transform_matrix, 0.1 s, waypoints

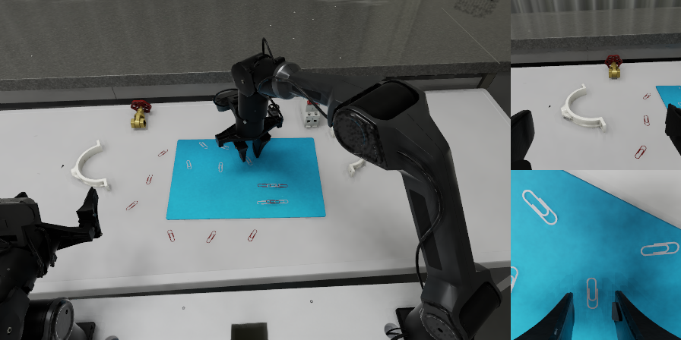R 381 -11 28, 2 2 -100, 40 -92 -1, 26. L 181 295 150, 98 4 -19, 3 -100 -4, 100. Camera -148 -5 596, 64 -2 -76, -4 -100 0
right matrix: 0.918 0.395 0.022 0.381 0.395 -0.918 0.023 -0.011 0.030 -0.013 -0.999 0.028; gripper: 0.026
left matrix: 0.191 0.033 0.981 0.181 -0.029 -0.999 0.039 0.295 0.981 -0.036 -0.190 0.150; gripper: 0.100

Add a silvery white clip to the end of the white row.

right matrix: 0.921 0.389 0.016 0.379 0.388 -0.921 0.033 -0.010 0.028 -0.024 -0.999 0.006; gripper: 0.027
left matrix: 0.191 0.032 0.981 0.181 -0.029 -0.999 0.038 0.295 0.981 -0.036 -0.189 0.150
